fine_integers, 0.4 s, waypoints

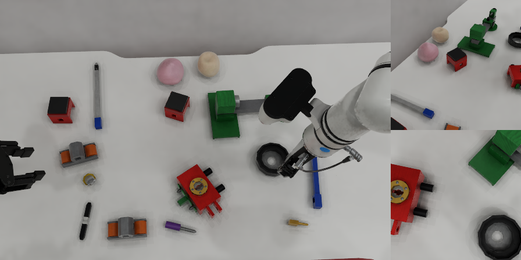R 362 -152 103, 11 13 -98, 74 -67 -1, 25. L 348 300 190, 33 -58 -75, -87 -49 0, 43. Camera 95 37 796, 45 -2 -90, -5 -100 0
36152,-15222,10274,-27919,-12364,-2390,2523,34768,29975,18956,22784,-13322,8688,4285

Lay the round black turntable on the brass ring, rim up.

36862,-14473,8625,-27911,-12359,-2380,2448,34816,29931,18982,22773,-13324,8705,4274
